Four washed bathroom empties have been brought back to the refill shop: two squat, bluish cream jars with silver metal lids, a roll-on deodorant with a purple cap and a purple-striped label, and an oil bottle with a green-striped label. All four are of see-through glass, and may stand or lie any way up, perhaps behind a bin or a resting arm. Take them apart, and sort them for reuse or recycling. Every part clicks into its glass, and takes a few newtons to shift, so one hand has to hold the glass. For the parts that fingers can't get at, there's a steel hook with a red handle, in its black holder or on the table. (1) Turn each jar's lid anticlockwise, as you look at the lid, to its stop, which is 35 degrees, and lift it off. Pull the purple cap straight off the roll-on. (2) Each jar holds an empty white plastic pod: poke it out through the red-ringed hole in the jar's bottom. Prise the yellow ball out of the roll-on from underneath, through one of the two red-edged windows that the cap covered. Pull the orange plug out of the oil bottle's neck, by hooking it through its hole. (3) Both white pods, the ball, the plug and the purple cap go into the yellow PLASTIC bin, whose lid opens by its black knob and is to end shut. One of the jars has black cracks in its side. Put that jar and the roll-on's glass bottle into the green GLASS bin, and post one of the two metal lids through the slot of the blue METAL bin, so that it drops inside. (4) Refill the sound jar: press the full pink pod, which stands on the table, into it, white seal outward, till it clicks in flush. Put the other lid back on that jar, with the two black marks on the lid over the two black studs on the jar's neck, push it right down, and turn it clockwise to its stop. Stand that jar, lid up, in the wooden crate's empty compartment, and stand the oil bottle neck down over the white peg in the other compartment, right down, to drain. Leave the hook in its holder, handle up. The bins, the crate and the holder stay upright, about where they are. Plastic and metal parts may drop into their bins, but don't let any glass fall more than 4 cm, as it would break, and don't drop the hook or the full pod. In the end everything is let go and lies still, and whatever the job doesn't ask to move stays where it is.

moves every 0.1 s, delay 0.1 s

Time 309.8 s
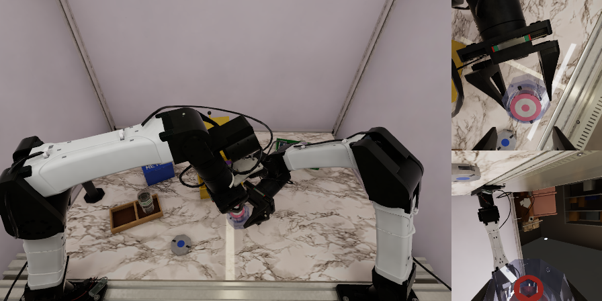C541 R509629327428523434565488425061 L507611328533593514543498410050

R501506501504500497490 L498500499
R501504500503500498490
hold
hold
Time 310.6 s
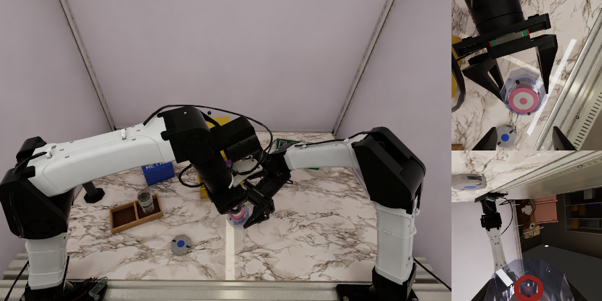C541 R509630327428527436564489424061 L507611327531594512543497410050

hold
R501501498
hold
hold
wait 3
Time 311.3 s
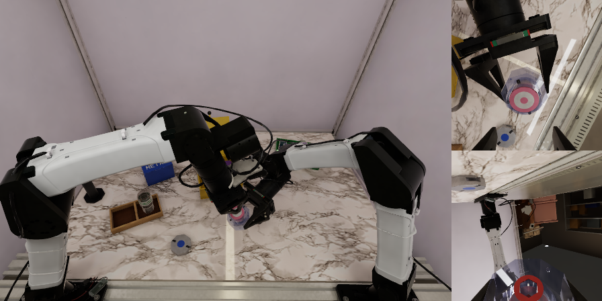C541 R509630327429527435564488424061 L507611327531594512543497410050

hold
L497493500501505500540
L494487499502511501540
L488486499502518502531
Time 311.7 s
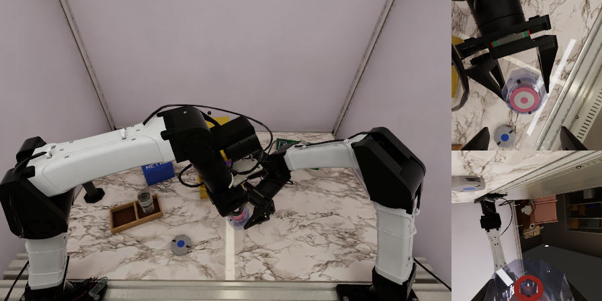C541 R509630327429527435564488424061 L507610327532594512541497409089

L482489498502524504506
L477499497502527505500
L475502495503529505500
L474505493503531504500
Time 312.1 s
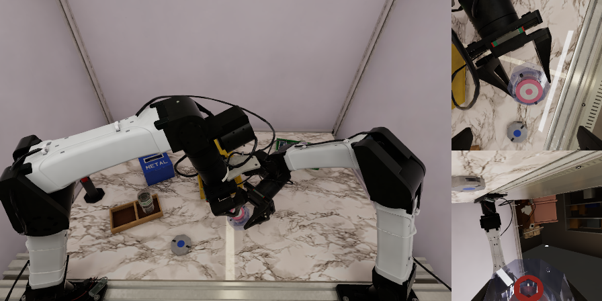C541 R509630327429527435564488424061 L503609329531595507523500403094

L472507492503532504500
L473508493503532503500
L474511494503532502500
L476514494503532502500
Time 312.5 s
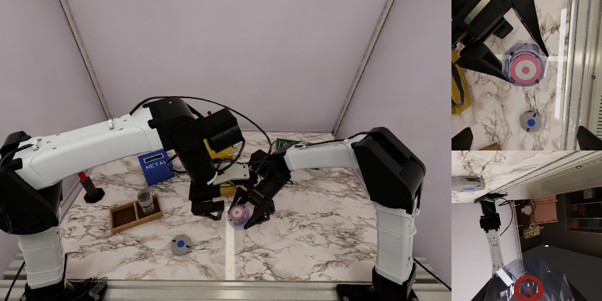C541 R509630327429527435564488424061 L495612328527596501497502400094

L478515494503532501500
L479515495503532500500
L479516495503533500500
L478517496502533500500
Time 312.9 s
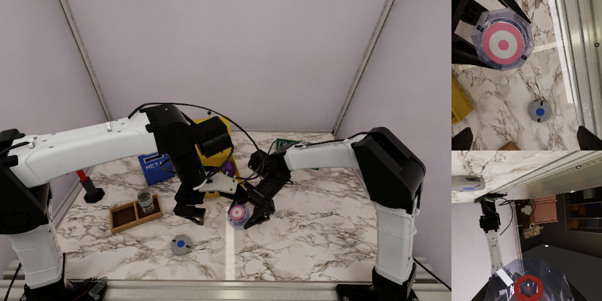C541 R509630327429527435564488424061 L489619328523597495471502404094

L478518495502533500500
L478520495502532500500
L478521494502532500500
L478521494502532500500
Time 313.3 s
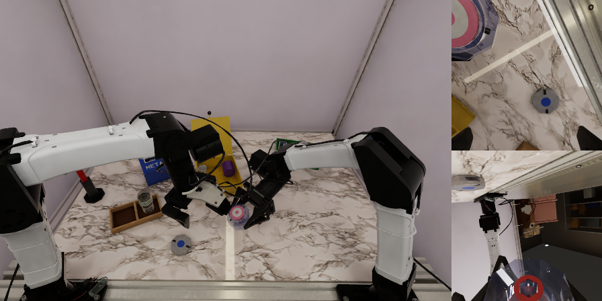C541 R509630327429527435564488424061 L482627329517598491444502418094

L479522494502532500500
L479523494502532500500
L479525494502532501500
L479526494502532501500
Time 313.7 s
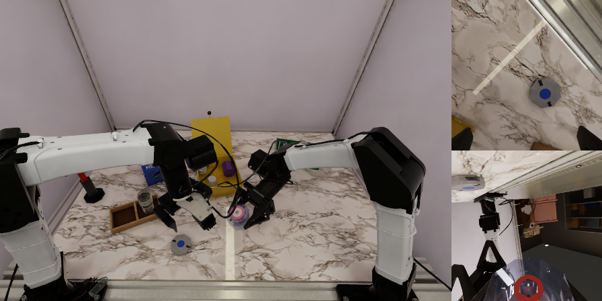C541 R509630327429527435564488424061 L477633328513598488426502433094

L479527494502532501500
L483519495502524500500
L485518495502522500500
L488516496503520501500
